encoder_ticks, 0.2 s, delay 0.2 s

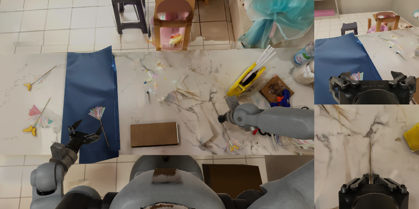R joints 36 34 -123 114 114 -20 26, 341 -289 11, 17 6 -98, 35 -94 0, 10. L joints 130 -72 -74 -136 -27 32 32, 288 340 174, 76 -22 -61, -26 -97 2, 102. Camera 141 4 1055, 25 4 -97, 1 -100 -4
2458,2439,645,3341,3344,1818,2348,10,3526,1224,1207,501,1736,2408,2408,102

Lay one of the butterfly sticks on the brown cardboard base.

2471,2432,643,3352,3347,1809,2354,0,3526,1224,1207,501,1736,2408,2408,102
